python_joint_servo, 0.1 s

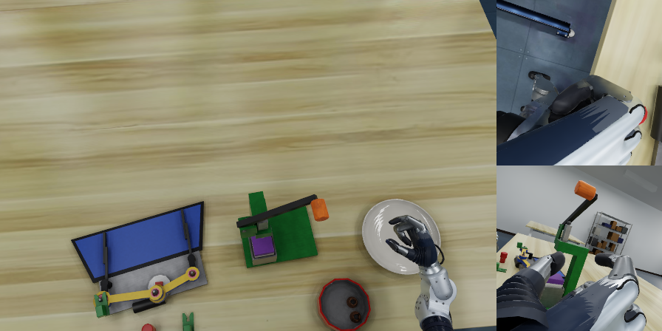R joints -11 -54 28 35 78 -57 39, 289 -237 221, 17 95 27, 91 -26 32, 28, tips 12 74 136, 13 115 135, -1 78 86, -15 79 84, -29 84 78. L joints 46 71 -45 -46 31 73 40, 79 280 37, 7 20 -98, 94 30 13, 32, tips -6 77 134, -9 122 133, 4 82 83, 18 84 81, 32 88 73. Camera 71 45 1030, 43 0 -90, -5 -100 -2
right.servo_j([-0.192, -0.948, 0.495, 0.603, 1.355, -0.990, 0.687])
right.gripper.move(0.028)
right.move_thumb(0.012, 0.074, 0.136)
right.move_index(0.013, 0.115, 0.135)
right.move_middle(-0.001, 0.078, 0.086)
right.move_ring(-0.015, 0.079, 0.084)
right.move_little(-0.029, 0.084, 0.078)
left.servo_j([0.805, 1.235, -0.790, -0.800, 0.545, 1.275, 0.698])
left.gripper.move(0.032)
left.move_thumb(-0.006, 0.077, 0.134)
left.move_index(-0.009, 0.122, 0.133)
left.move_middle(0.004, 0.082, 0.083)
left.move_ring(0.018, 0.084, 0.081)
left.move_little(0.032, 0.088, 0.073)

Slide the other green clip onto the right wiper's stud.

right.gripper.move(0.030)
left.servo_j([0.578, 1.241, -1.075, -0.886, 0.712, 1.428, 0.548])
left.gripper.move(0.037)
left.move_thumb(-0.006, 0.077, 0.133)
